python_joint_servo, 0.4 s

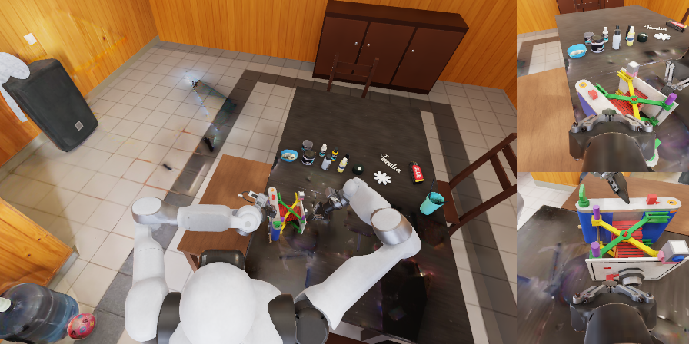R joints -120 -41 50 72 66 22 -68, 482 -321 62, -4 56 -83, 100 7 0, 0. L joints -24 -71 62 -107 -121 22 -63, 511 -159 135, 60 -41 -69, -56 -83 1, 0. Camera -119 -62 1162, 63 -1 -77, 1 -100 2
right.servo_j([-2.099, -0.717, 0.874, 1.254, 1.150, 0.385, -1.179])
right.gripper.move(0.000)
left.servo_j([-0.416, -1.231, 1.091, -1.876, -2.106, 0.385, -1.094])
left.gripper.move(0.000)

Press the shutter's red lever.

right.servo_j([-2.007, -0.700, 0.861, 1.289, 1.155, 0.344, -1.227])
left.servo_j([-0.407, -1.232, 1.101, -1.871, -2.119, 0.391, -1.100])
